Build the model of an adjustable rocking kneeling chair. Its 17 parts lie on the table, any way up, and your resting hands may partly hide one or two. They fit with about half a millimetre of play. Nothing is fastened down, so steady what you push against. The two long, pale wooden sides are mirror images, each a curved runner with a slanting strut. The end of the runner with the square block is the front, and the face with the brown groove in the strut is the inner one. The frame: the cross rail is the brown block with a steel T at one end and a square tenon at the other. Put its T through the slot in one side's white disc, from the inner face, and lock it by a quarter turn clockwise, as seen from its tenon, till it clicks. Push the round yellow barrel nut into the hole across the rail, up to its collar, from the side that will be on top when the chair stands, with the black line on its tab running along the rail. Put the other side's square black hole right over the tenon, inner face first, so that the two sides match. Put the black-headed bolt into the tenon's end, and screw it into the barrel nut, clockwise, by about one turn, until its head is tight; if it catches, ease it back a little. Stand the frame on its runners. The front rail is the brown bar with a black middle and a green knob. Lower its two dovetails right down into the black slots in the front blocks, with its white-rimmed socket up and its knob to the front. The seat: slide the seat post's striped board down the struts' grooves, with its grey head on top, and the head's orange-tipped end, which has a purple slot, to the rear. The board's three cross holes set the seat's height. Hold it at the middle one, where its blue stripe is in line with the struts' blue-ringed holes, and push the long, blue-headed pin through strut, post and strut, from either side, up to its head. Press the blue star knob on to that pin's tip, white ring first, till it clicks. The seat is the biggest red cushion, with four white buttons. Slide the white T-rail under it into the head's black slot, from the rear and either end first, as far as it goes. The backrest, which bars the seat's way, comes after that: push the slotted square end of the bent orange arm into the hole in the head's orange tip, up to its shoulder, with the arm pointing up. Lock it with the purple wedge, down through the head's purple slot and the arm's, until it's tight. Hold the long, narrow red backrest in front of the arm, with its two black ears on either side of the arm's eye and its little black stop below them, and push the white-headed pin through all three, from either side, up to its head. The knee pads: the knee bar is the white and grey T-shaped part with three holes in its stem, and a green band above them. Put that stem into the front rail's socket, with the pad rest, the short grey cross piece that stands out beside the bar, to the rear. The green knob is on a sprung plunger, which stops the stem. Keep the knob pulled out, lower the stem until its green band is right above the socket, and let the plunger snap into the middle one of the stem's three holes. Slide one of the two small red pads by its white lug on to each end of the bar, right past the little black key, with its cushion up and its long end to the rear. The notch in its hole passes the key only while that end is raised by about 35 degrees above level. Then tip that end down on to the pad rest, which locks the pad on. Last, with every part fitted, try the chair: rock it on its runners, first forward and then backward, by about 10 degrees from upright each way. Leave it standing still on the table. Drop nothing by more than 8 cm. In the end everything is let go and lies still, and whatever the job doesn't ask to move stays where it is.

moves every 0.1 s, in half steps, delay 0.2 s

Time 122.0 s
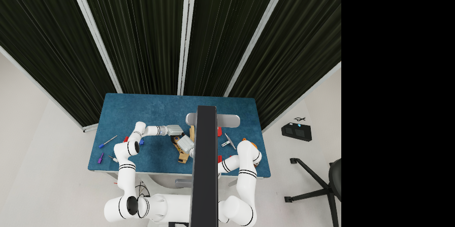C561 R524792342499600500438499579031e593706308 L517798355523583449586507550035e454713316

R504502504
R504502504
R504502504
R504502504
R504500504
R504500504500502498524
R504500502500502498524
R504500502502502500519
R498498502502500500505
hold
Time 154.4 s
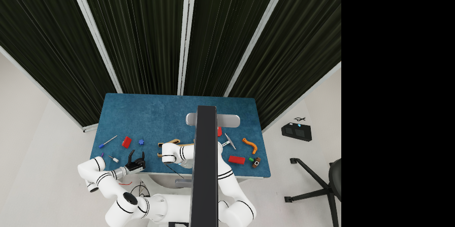C561 R516784328449569551580560499057e545685306 L453786334519479596579561498055e415717297

R488512505
R490510504500502500500
R492510506498502500500
R492510506500504500500
R494508504
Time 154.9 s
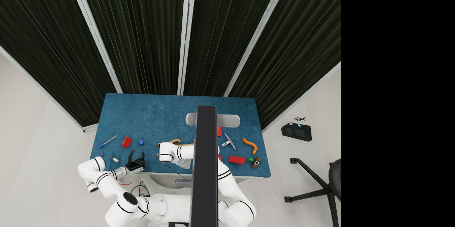C561 R514786329450569552580560497057e543688306 L453786334519479596579561498055e415717297

R496504500
hold
hold
hold
R493508512500498500500
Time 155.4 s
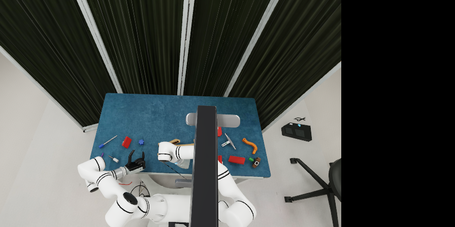C561 R513787329451569553580560496057e541690306 L453786334519479596579561498055e415717297

R489516519498496500500
R489518519500496500500
R494510510
R494510508
R492510508
R492510508
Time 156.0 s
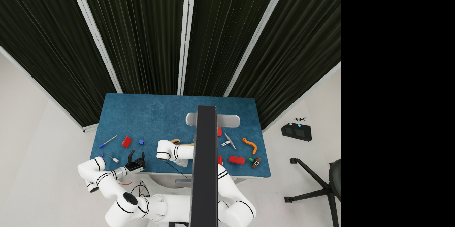C561 R511790333449570551580560498057e540693305 L453786334519479596579561498055e415717297

R492510508
R494510508
R494510506
R498506504
hold
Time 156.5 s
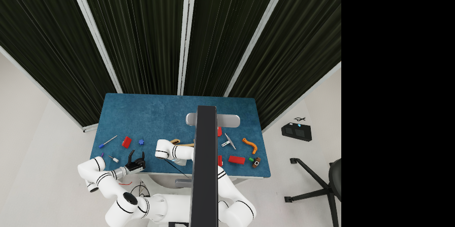C561 R509793334449569551580560497057e538696304 L453786334519479596579561498055e415717297

R500500502500500500460
R500500500500500500460
R502500500500500500463
R502498500500500500472
R500498500500500500472
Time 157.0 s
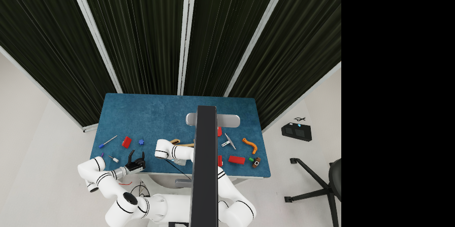C561 R509793335449569551580560498035e537696304 L453786334519479596579561498055e415717297

R500500502500500500472
hold
hold
hold
hold
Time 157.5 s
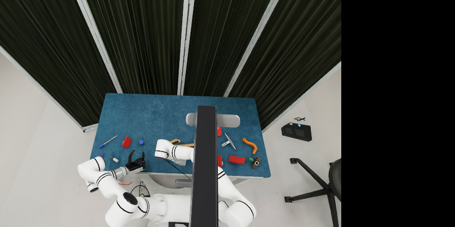C561 R509793335449570551580560498035e538696304 L453786334519479596579561498055e415717297

R502480502500498500490
R504460502500494500490
R509466512500480502490
R513484517500468502490
R515494523502464500490
R515494523502462500490
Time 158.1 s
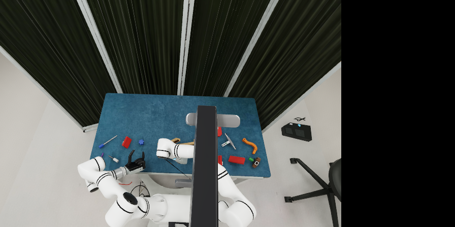C561 R510789335442570542579560508035e542692306 L453786334519479596579561498055e415717297

R515494523502462502490
R517494523502464502490
R517494523502462500490
R517494521502462500490
R515494523502464502490
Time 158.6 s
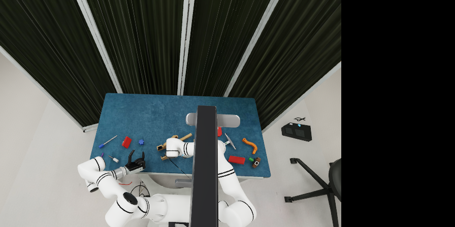C561 R514788340431570517570560539035e553688310 L453786334519479596579561498056e415717297

R515494523502464502490
R515494523502462502490
R517496521502462502490
R515494521502464502490
R515494521502464502490
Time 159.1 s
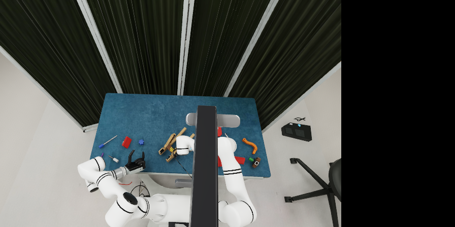C561 R517788344429570494554560559035e563686311 L453786334519479596579561498056e415717297

R513494523500464502490
R515496521500464502490
R515494523502464504490
R513492523502464504490
R511492523502464502490
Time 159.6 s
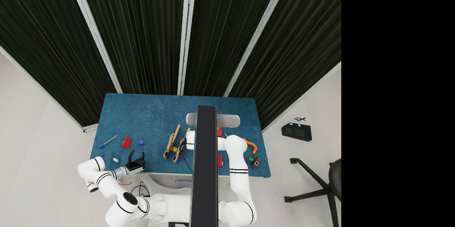C561 R522787348437570467527560575035e575687311 L453786334519479596579561498056e415717297

R509492524500466504490
R509494524500466504490
R511494523500466504490
R509492522500466504490
R507494520500468506490
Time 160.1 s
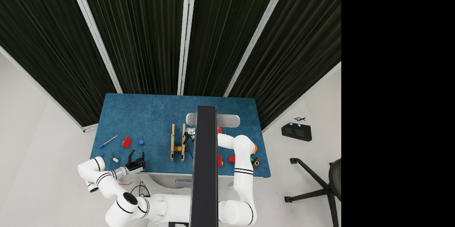C561 R526787353452571448502560580035e582689311 L453786334519479596579561498056e415717297

R505496520498468506490
R505498518498468504490
R498498510498486504490
R494504502
R496510500500498502490
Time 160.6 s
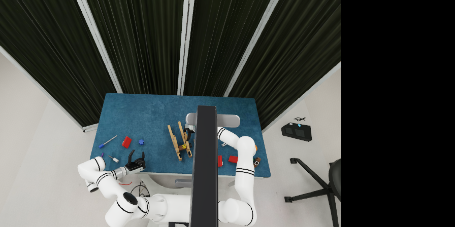C561 R528787357467570437479560577035e585695311 L453786334519479596579561498056e415717297

R498514502
R498514502
R498514502500498502490
R498510502
R496502502
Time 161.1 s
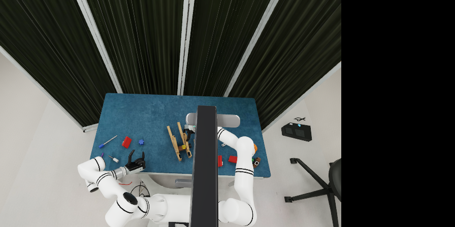C561 R528790357468570436477560577035e585697311 L453786334519479596579561498056e415717297

R496498502
R496498502
R496498502
R496498502
R496496502
R496496500
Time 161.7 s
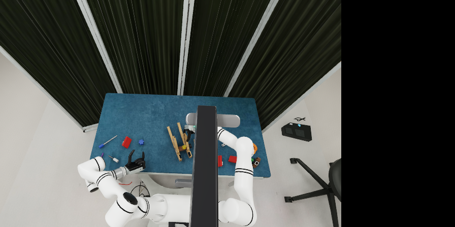C561 R528791357468570436477560577035e585699311 L453786334519479596579561498056e415717297

R496498500
R496498500
R496498500
R496496500
R496498500
R496498500
R496496500
R496496500
R496498500
R498498502
R498496502
R496496502
R496498502
R498498500
R496498500
R496496500
R496496502
R496496502
R498502504
R496508504
R496508504
R496508502
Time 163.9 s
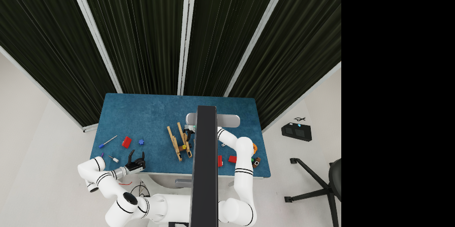C561 R528792357468570436477560577035e585700311 L453786334519479596579561498056e415717297

R498506504
R498506502
R498506502
R498504502
R500500500
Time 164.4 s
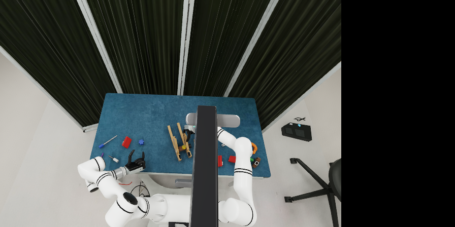C561 R528793358468570436477560577035e584701312 L453786334519479596579561498056e415717297

hold
R500498500
hold
hold
R500500500500500500535 L497480522494490498480
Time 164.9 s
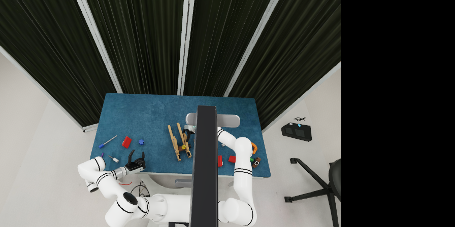C561 R528793358467570436477560577035e584701311 L453786334519479596579561498056e415716297

R500500500500500500535 L492460542490482496480
R500498500500500500524 L489448559492478496490
R500498500500500500507 L494468536496486498500
L496468536496486498500
L492462544492482496500
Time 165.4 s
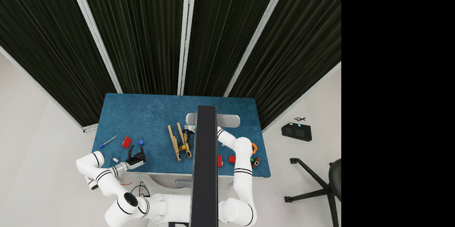C561 R528793358467570436477560577057e584701311 L451778342507484598580559504042e417706301

L489448559492478496500
L494468536496486500500
L496466536496488498500
L492462544490482496500
L491446559492478496500
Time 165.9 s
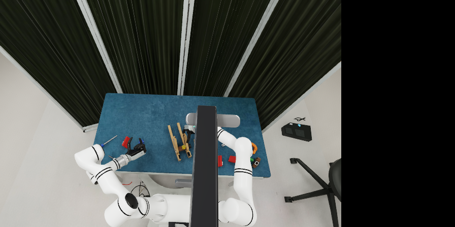C561 R528793358467570436477560577057e585701311 L449769353489493599581557513042e421693305

L496468536496486500500
R507488512 L496468536496486500500
R513476523 L494464544490480496500
R514470531 L495450556494478496500
R516460537 L514476551490476496500
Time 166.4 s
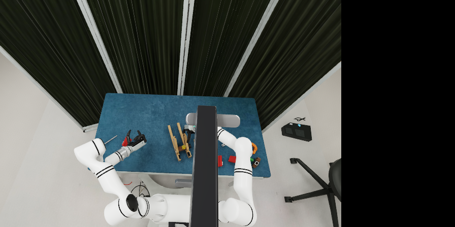C561 R529791360468570436476560576057e584701312 L447760363474500597580556521042e426681307

R520452543 L532500550484470497500
R512468531 L530506531490482498500
R521476519500504500483 L533518520490482496500
R535472518500502496483 L541540520482474495500
R531474521502504496493 L545528516488484495500
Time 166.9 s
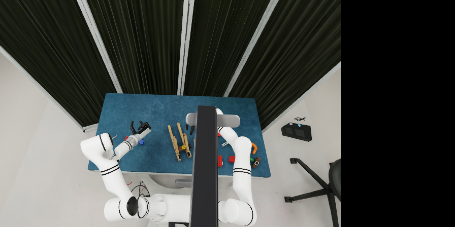C561 R534782367468570436477560577056e583699312 L451759373454510588576557533042e437671308

R540488500502508494500 L525510513490486494500
R557502481504508490500 L511504514486482491500
R579506480505508484500 L517496519487484489500
R579506480505508484500 L513494519488484491500
R573504476505508486500 L511494517486484491500
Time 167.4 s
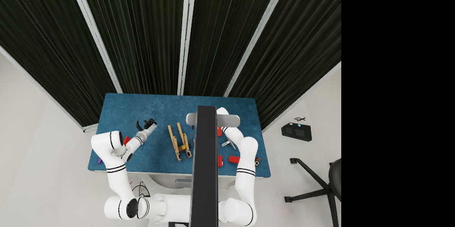C561 R546779367469573440486559579046e589694310 L458763377443524578574555538042e446668309

R577506474505508486500 L511492519487484489500
R551504486506504490500 L507494512492490494500
R551506486506504490500 L509496512492490494500
R559506479505506488500 L509496514488486491500
R579508472503508484500 L511492519487484489500
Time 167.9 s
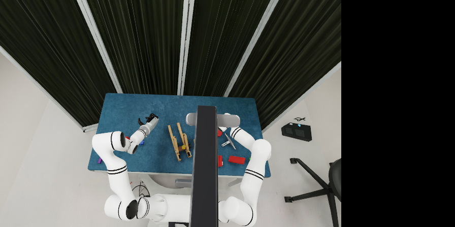C561 R559780362473579445496556583046e599688305 L459762380436536567574554541042e449663307

R553504483504506490500 L507496512492490492500
R551504484504506490500 L510500508492490492500
R561506477503506488500 L512502509488486491500
R577508472503508486500 L519498513485486489500
R551506482504506490500 L514500507490492492500
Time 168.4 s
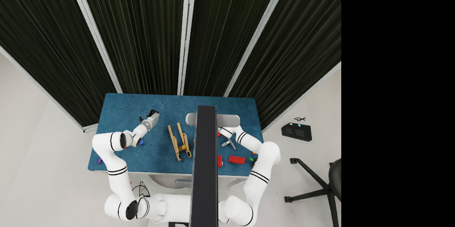C561 R576782355478584450509553584046e605684300 L462761385432549554573551546042e450661306

R549504482504506490500 L516510501490494492500
R559506477503506488500 L524520497485492489500
R579508472503508484500 L532524496483492485500
R551506482504506490500 L520518497488494491500
R549504482504506490500 L524526491488496491500
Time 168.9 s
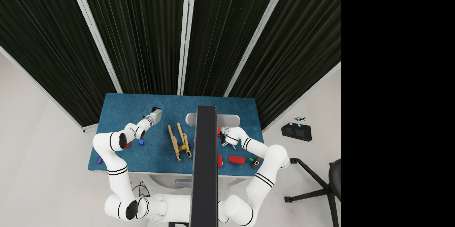C561 R589783351483587453518549585046e610682296 L467763386433560544574549546042e449663307

R559506477503508488500 L539536486485498487500
R577508470503510484500e527504475 L547544482481498483500
R551506480504506490500e521506481 L529530487487498489500
R547504480504506492500 L529532487487498489500
R559504477504506490500 L543540484483498485500
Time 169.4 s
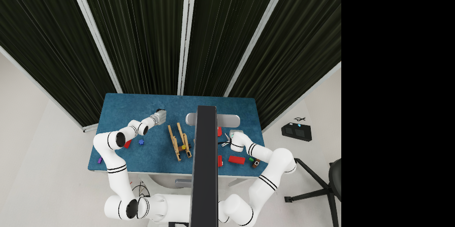C561 R602784345489590458529543585046e615681291 L475770383440572534578545543042e446670310

R577508470503508484500 L551550480481500483500
R551506480504506490500 L533536482487500489500
R547506480502506490500 L531534482485500489500
R559506477503508488500 L543538484483498485500
R575506468503510486500 L551548478481498483500
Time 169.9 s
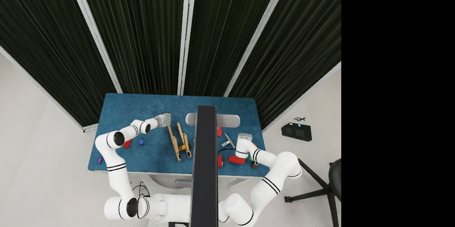C561 R614785341494592461536538585046e618682287 L484778381448581525583541538041e444678313

R549504478502506490500 L535536482487500489500
R549504480504506490500 L533534484487500489500
R557506477506506490500 L543540484483498485500
R574510464503510486500 L553550475479498481500
R549506478502506490500 L535534480485500489500
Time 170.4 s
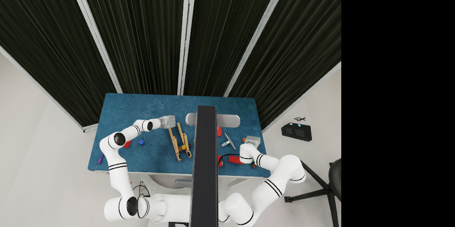C561 R631786335502594466546530583046e622684283 L495789377459591512587534534041e444691316

R545506480502506490500 L533532482487500489500
R547508480504506490500 L539532486487500487500
R555508473502508490500 L539536480485498487500
R543508478502506492500 L533530480487500489500
R531506486502504494500 L523522487490500490500
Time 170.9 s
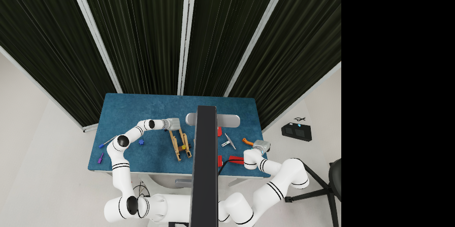C561 R643787330508594468553523581046e624686280 L504797374469595502590529531041e446702316

R516506491 L516522489492500494500
R506502496 L508522492
R502502498 L506520492
R502502498 L504518494498500496500
R502502498 L504516496e502526494
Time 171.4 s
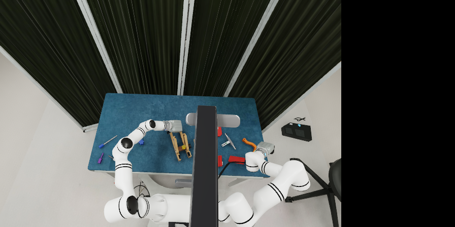C561 R645787329510594468555521581046e625687279 L506802372472596498591527530041e448709316

R502502498 L504516494
R502502498 L504516496498500498500
R502502498 L504512496
L504506496
L504502496
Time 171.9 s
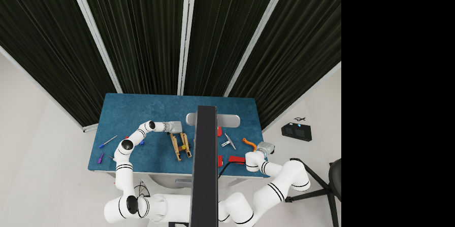C561 R645787329510594468555521581046e625688279 L506805372473596497592526531041e449714315

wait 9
R486526503 L498516500
R470552507 L494534498498502500500
R470544503 L494528496
R472538507 L496524494
R478538509 L494526498
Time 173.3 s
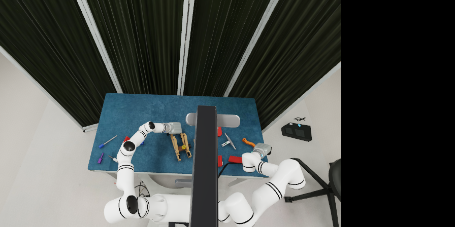C561 R641795329509594468555522581046e624695282 L506810371474596497592526529041e451718314

R472540507 L492526498
R482534503 L498512498
R490528500
R494526496
R498518496
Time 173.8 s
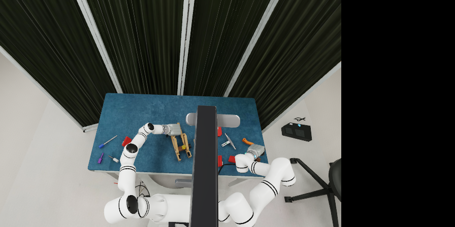C561 R637803330509594468555522581046e623703285 L505814371474596496592526529041e453721313

R500514496
R502512496
R502514494
R502514494
R502514494
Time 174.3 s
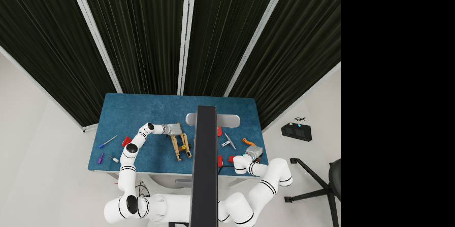C561 R637808329510594468555522581046e622707286 L505814371474596497592526529041e453721313

R502512496
R500506498
hold
R500500500500500500460 L500500500500500500460
R500500500500500500460 L500500500500500500460
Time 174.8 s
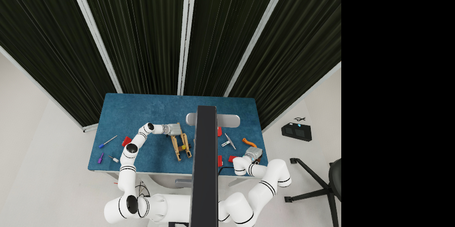C561 R637809328510594468555522581046e622708285 L505814371474596497592526529041e453721313

R500500500500500500488 L500500500500500500490
R500500500500500500488 L500500500500500500489
R500500500500500500488 L500500500500500500489
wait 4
R498468500
R498436500
R489410513500492500490
R477406517498484500490
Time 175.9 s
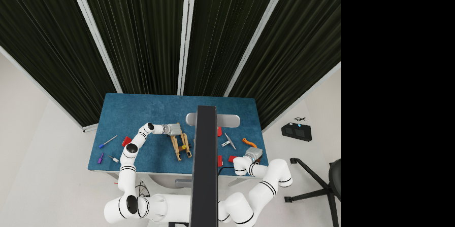C561 R637804327509594467555523581018e622703285 L505814371474596496592526529016e453721313

R455412520496474502490
R443416521494468502490
R435442519492464500490
R435464517494464498490
R430484509492462498490
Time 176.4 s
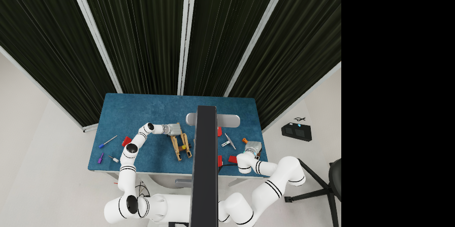C561 R624785331517592465532529590018e622686284 L505814371474596497592526529016e453721313

R430490509492460496490
R430494509494460496490
R430494509494462498490
R428496507492462498490
R428494507492460498490
